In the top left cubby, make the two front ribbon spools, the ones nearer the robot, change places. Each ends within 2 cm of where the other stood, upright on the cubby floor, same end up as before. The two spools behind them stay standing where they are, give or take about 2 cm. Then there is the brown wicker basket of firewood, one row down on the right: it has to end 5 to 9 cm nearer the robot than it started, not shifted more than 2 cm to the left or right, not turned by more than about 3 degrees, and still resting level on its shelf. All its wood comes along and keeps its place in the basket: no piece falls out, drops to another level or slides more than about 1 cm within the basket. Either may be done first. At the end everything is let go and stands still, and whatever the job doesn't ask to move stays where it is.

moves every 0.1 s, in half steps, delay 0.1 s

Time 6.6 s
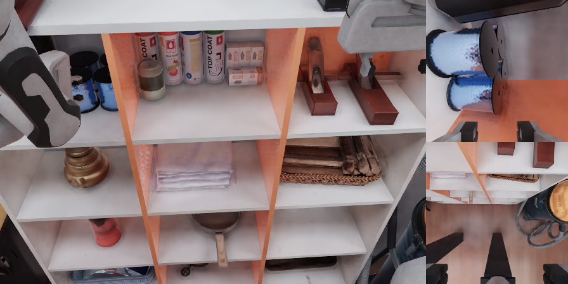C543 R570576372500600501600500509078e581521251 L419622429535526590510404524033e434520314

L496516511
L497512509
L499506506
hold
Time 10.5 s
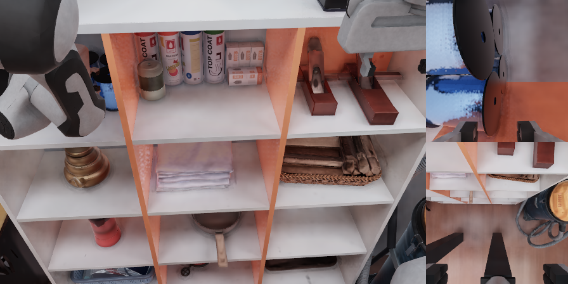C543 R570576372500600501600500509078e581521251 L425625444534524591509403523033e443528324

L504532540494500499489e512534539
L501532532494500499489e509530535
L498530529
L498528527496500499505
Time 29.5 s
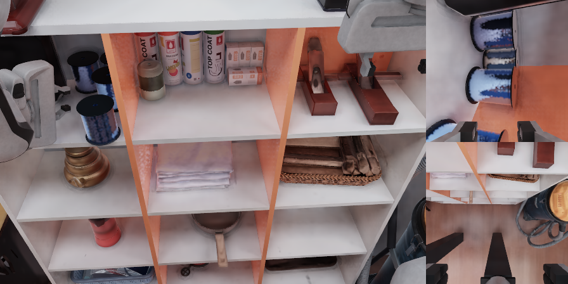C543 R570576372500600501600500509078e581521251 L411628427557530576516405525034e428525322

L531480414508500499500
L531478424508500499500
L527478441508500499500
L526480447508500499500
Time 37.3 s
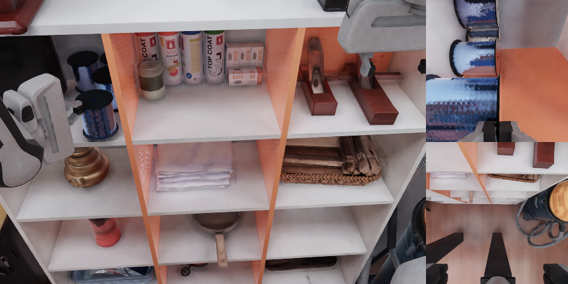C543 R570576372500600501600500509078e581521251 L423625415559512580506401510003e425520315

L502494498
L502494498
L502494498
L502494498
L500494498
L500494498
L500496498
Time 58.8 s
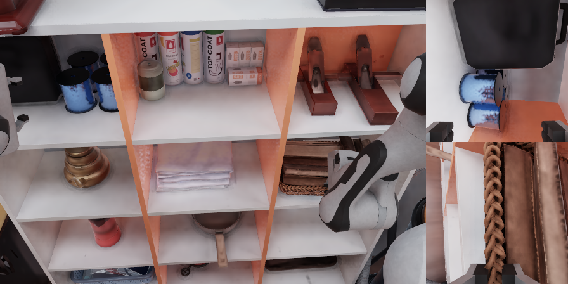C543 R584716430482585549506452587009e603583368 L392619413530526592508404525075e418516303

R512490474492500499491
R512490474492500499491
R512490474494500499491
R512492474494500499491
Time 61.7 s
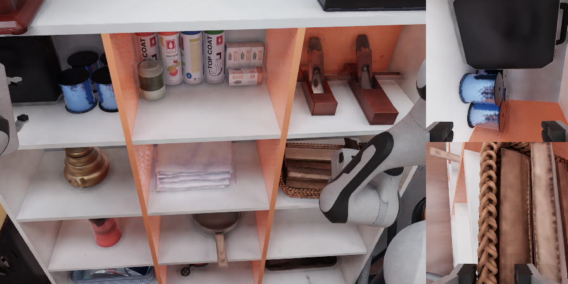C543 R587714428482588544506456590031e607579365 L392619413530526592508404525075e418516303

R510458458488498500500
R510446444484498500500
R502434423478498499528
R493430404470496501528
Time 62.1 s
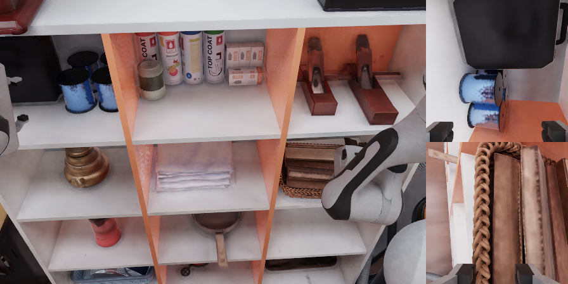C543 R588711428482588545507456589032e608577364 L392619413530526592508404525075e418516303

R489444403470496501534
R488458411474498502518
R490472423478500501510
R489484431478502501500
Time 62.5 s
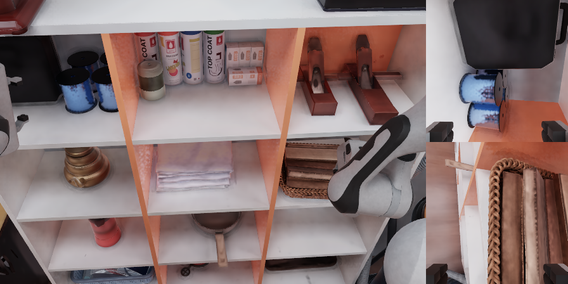C543 R587702421482591538505462592078e609565361 L392619413530526592508404525075e418516303

R490490437480502501500
R491492443480502501500
R494492448482504501500
R495494454484504500500
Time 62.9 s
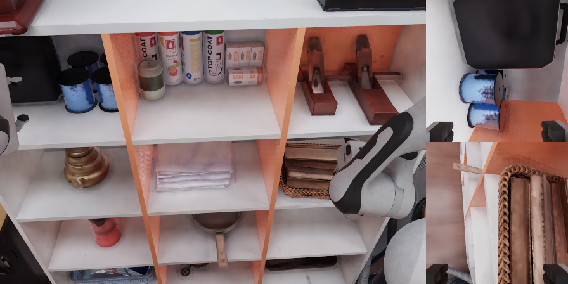C543 R586701418481592535504465594078e608562360 L392619413530526592508404525075e418516303

R498494458486504502500
R496496458486504502500
R498496458486504502500
R497494464488502500500
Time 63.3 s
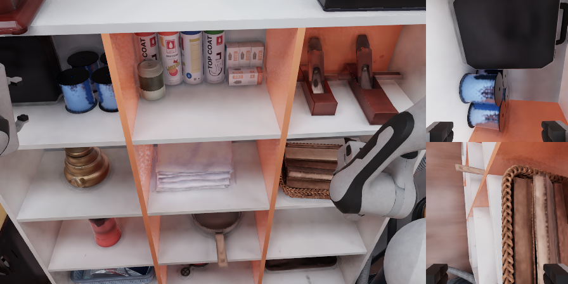C543 R586701416481592533506467594078e608561359 L392619413530526592508404525075e418516303

R500492476492500499500
R502494488
R503498495
R502502502
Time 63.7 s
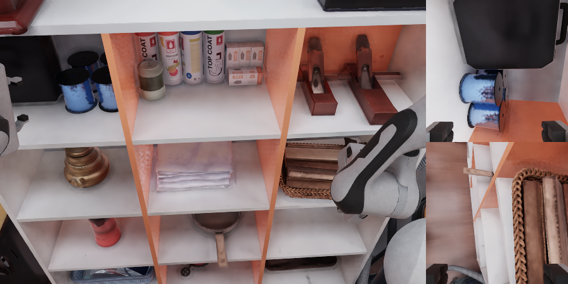C543 R586700412481594529507472596078e608559358 L392619413530526592508404525075e418516303

R502506502
R501506504
R499506504
R499506504
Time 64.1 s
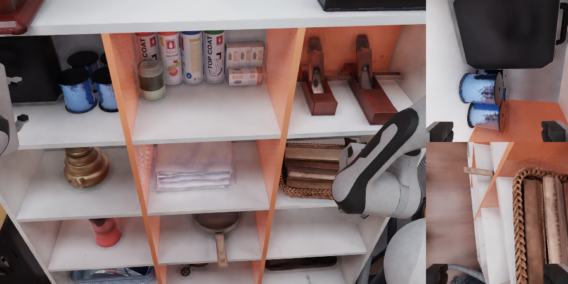C543 R586699412481594529506472596078e608558358 L392619413530526592508404525075e418516303

R499506504
R499506504
R499506504
R499506504
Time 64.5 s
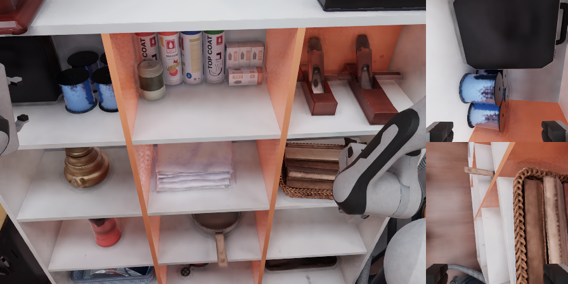C543 R586699412481594529506472596078e608558358 L392619413530526592508404525075e418516303

R499506506
R499506506
R499506506
R499506504
R499506504
R498506502
R500504502
hold
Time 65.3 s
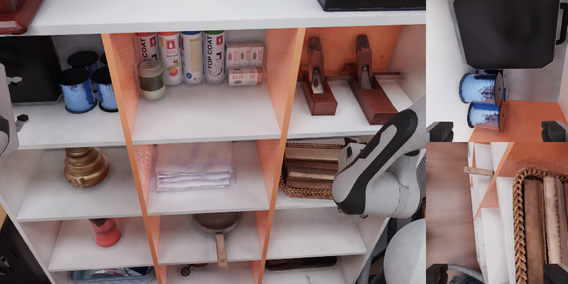C543 R586700412481594529506472596078e607558358 L392619413530526592508404525075e418516303

hold
hold
hold
hold
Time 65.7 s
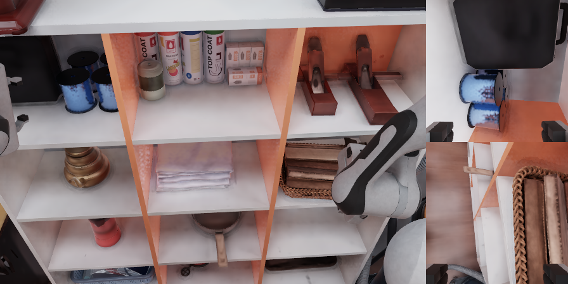C543 R586700412481594529506472596078e608559358 L392619413530526592508404525075e418516303

hold
hold
hold
hold
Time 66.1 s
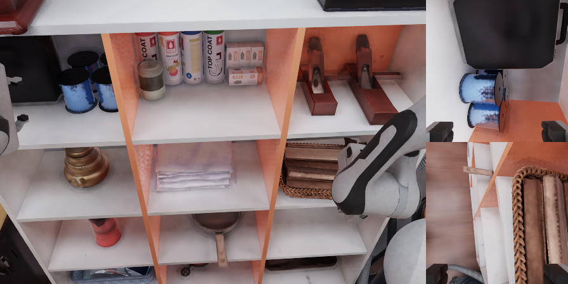C543 R586700413481594529506472596078e608559358 L392619413530526592508404525075e418516303

hold
hold
hold
hold
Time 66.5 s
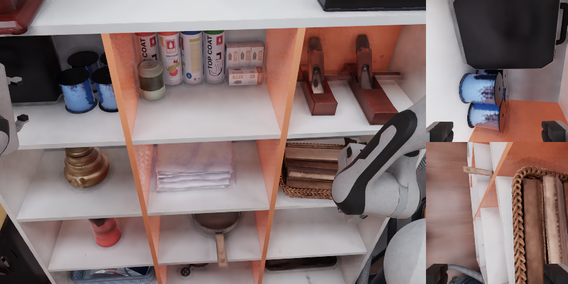C543 R586700413481594529506472596078e608559358 L392619413530526592508404525075e418516303

hold
hold
hold
hold
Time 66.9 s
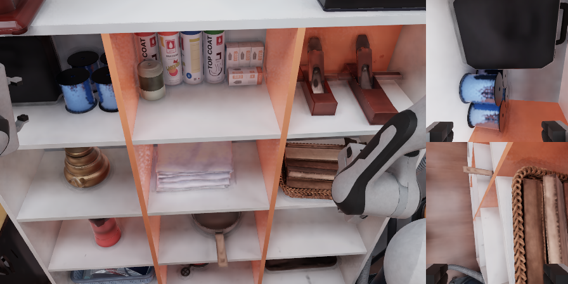C543 R586700413481594529506472596078e608559358 L392619413530526592508404525075e418516303

done
